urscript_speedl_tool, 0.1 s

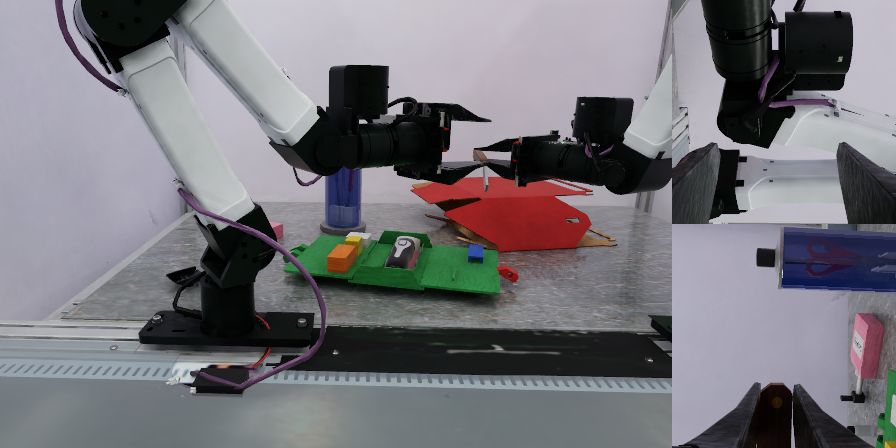R 257 115 877, -53 0 85, 0 100 0, 14. L 198 78 718, 84 1 55, 1 -100 1, 55. Camera 300, 0 26 96, 100 0 0

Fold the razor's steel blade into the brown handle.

speedl(in_tool([0.000, 0.000, 0.000, 0.00, 0.00, 0.00]), a=5) # right
rq_move(255) # right
speedl(in_tool([-0.003, 0.003, 0.023, 0.00, 0.00, 0.00]), a=5) # left
rq_move(91) # left
